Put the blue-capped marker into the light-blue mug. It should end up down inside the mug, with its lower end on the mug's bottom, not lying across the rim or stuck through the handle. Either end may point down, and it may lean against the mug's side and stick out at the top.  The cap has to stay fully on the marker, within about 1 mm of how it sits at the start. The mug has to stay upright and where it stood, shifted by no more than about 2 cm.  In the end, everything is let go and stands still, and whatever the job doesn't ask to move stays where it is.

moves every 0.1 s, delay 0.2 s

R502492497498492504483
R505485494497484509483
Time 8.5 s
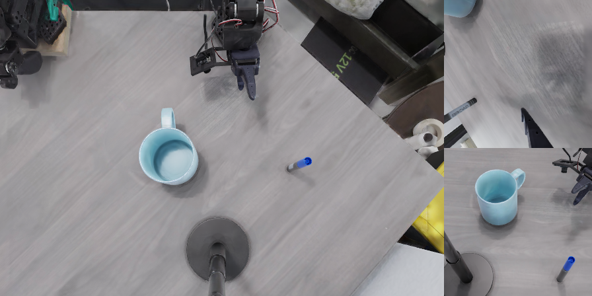C582 R510661296502584445489555583115

R508481490495475514469
R511480486493470517478
R513482484492468518474
R513484483492468519485
R515487482492469520482
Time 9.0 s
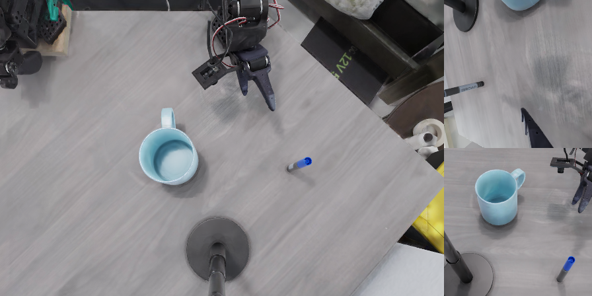C582 R513653292505580440453555569082

R516489481492470519489
R517493481492470520488
R517494480491470521493
R518498479490471521492
R520500477489471521495
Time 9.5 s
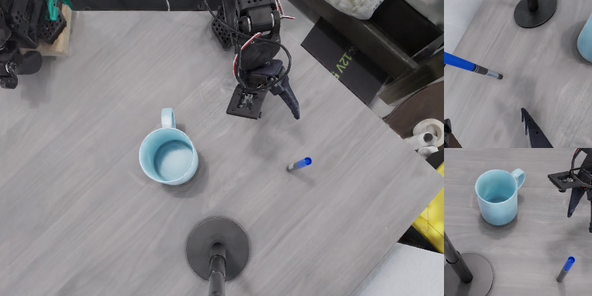C582 R521646282514573433409536520057

R518504480491476518500
R515505483493482514500
R507504491497491508500
R502501499500497502500
hold
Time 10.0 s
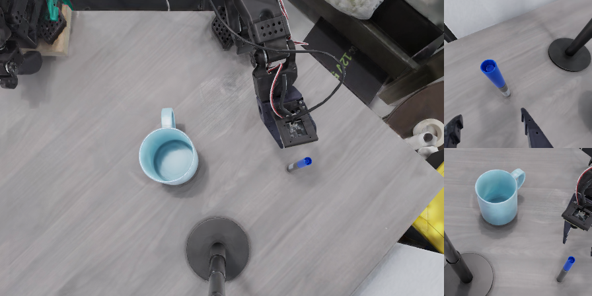C582 R530646271523566428404502472049

hold
hold
R506507497500498501500
R511513492500496500500
R512517488501497500494
R511518485500497501494
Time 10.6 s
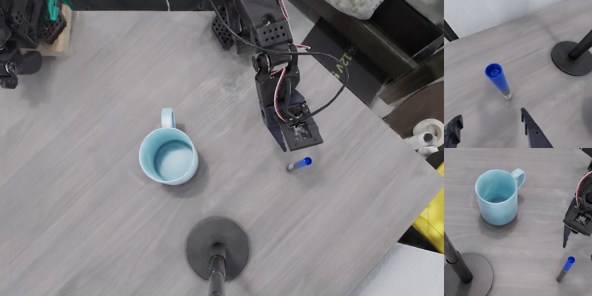C582 R532648269524566429405501469049

R509515486500498501489
R506511489500499500492
R503506492500500500493
R502505496
R501502498500500500464
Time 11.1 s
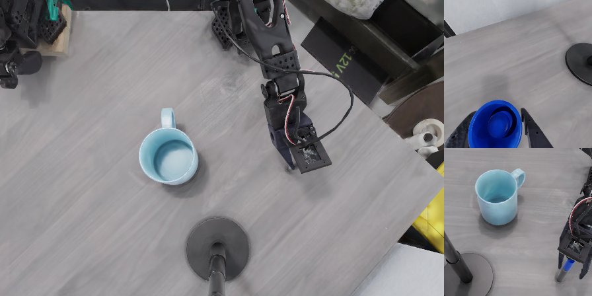C582 R536655263526566430406500466037

R500502500500500500465
R500501500500500500478
R500502501501500500489
R500501501500500500489
R500501501500500500489
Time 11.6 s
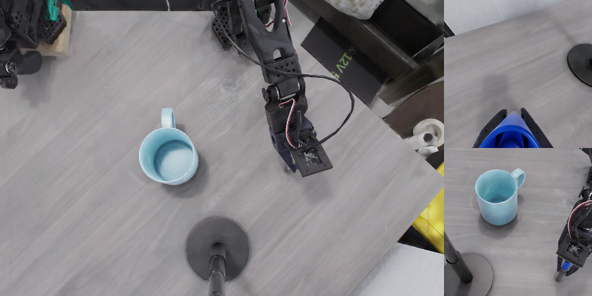C582 R537656262526566430406500466013

hold
hold
hold
hold
hold
hold
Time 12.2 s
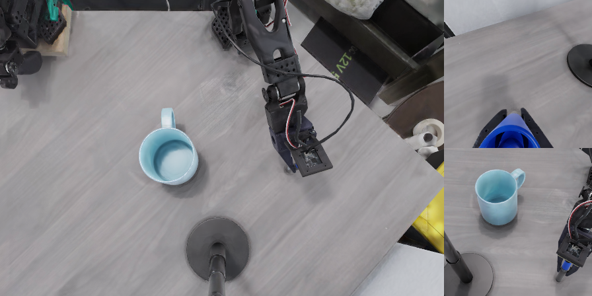C582 R537656262526566429406500466013

R499490500
R498480499
R491467496500504500490
R486456493498506499490
R474454491497511499490
R466456490498514500490
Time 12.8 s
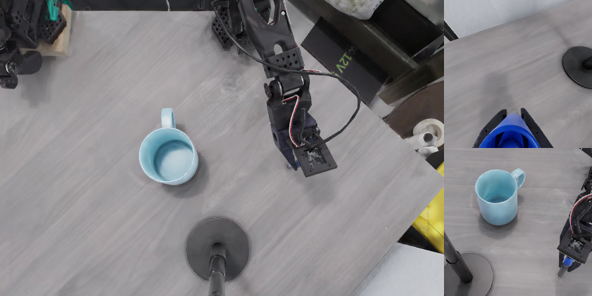C582 R536648262524568431406500467013

R458461491498517500490
R454465492498518500490
R450475496500520500490
R449477499498520500490
R446483504499521500490
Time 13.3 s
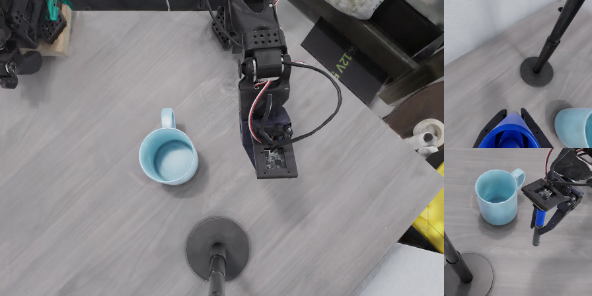C582 R519630258508566426400500490013

R445488508500522500490
R450492511499521500490
R454496514499519500490
R464499513500515500490
R472501512501512500490
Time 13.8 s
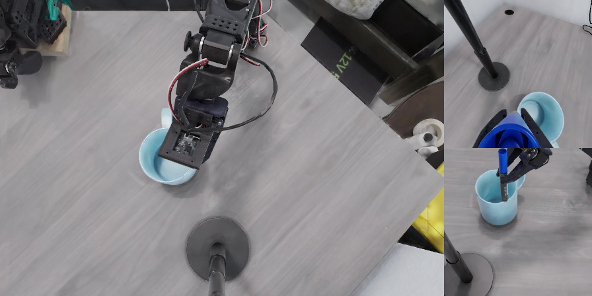C582 R489622260477565428405500530013

R486501507500506500490
R495501503
hold
R500497501
R499498501
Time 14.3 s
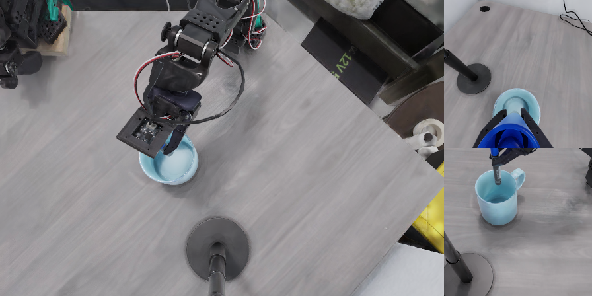C582 R480624264469567433409500542013

R499498501
R499498501
R499498501
R499498501
R499498501
R499498501
hold
R499511501502501499490
R498524501503501498490
R496539499509501495490
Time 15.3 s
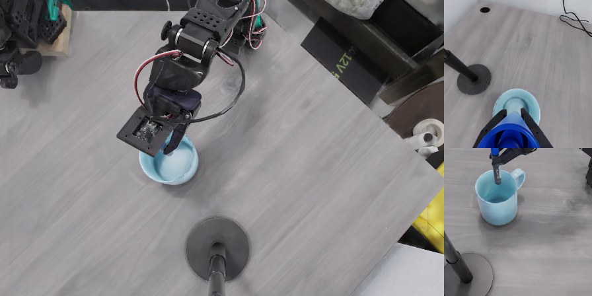C582 R480623264468567433409500542013

R495545498513502493490
R495547496514502493490
R494548495515501493490
R495538495512501494490
R496529495508501496490
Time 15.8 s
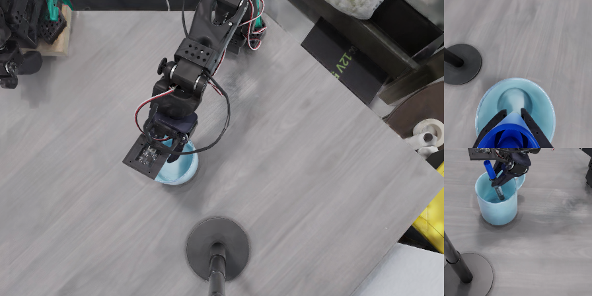C582 R479641263473578443410500543013

R497516496503501498490
R497511498502501499490
R498505499
R498502499
R498499499
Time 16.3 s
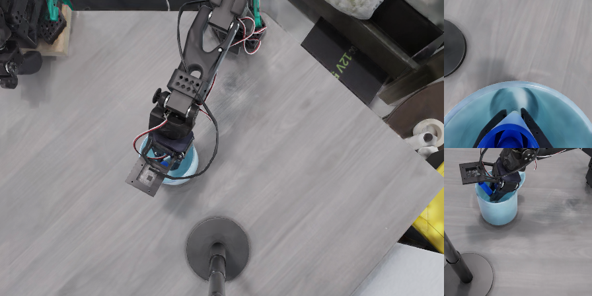C582 R478655261478587456410500543013

hold
hold
hold
hold
hold
hold
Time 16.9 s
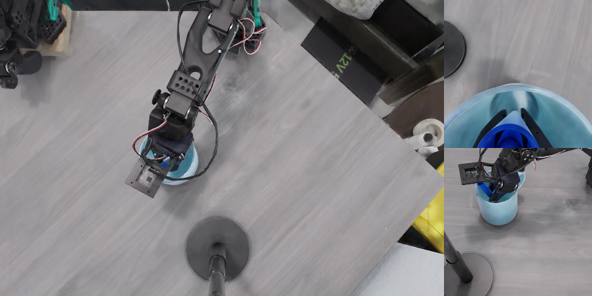C582 R477655260478587455410500543013

hold
R500500500500500500514
R500500500500500500513
R500500500500500500511
hold
hold
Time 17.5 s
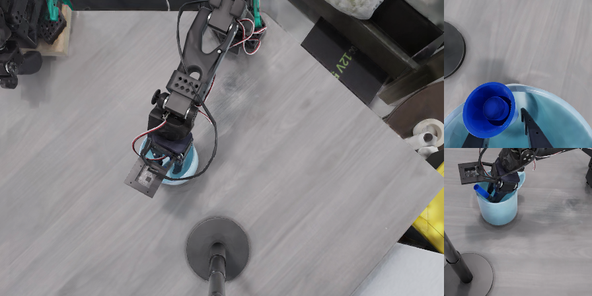C582 R477655260478587455410500544022

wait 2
R502494503
R503488506
R505477510499500501500
R507468514497500502500
R508466515495500502500
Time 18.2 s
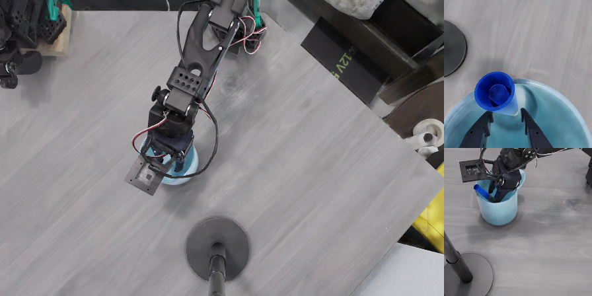C582 R478652262478587455410500544024

R508467516495500502500
R507474515497500502500
R506478512496500502500
R503487506497500501500
R501496502
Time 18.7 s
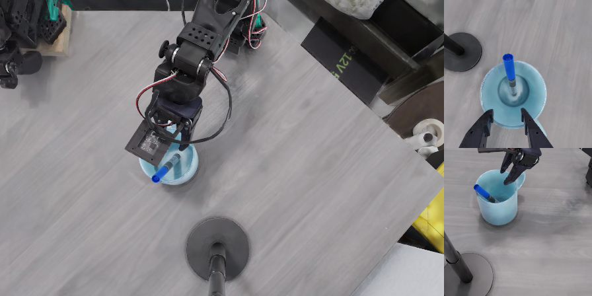C582 R481636269475583449410500544024

hold
hold
hold
hold
hold
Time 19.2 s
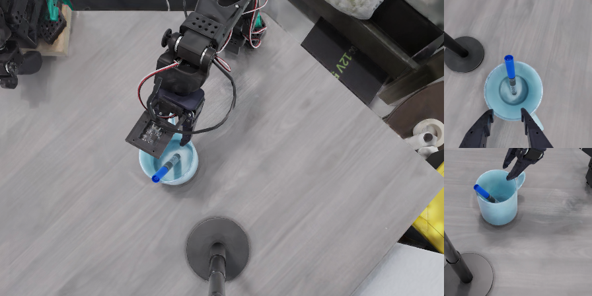C582 R482634270474581447410500544024

hold
hold
hold
hold
hold
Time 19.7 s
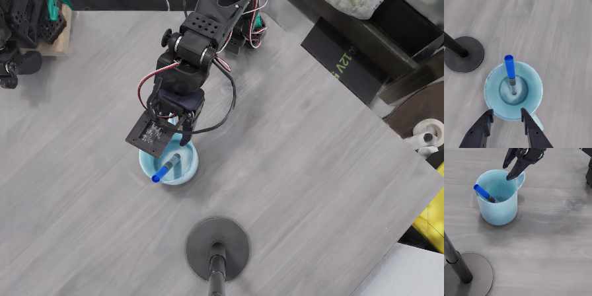C582 R482634270474581447410500544024

hold
hold
hold
hold
hold
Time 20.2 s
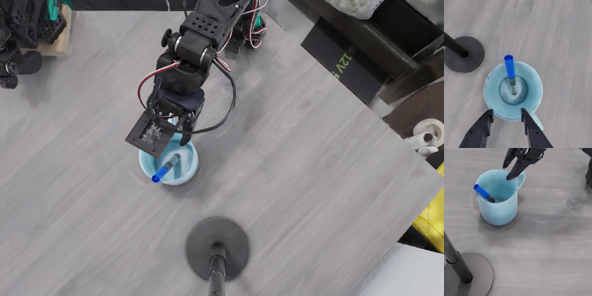C582 R482634270474581447410500544024

done
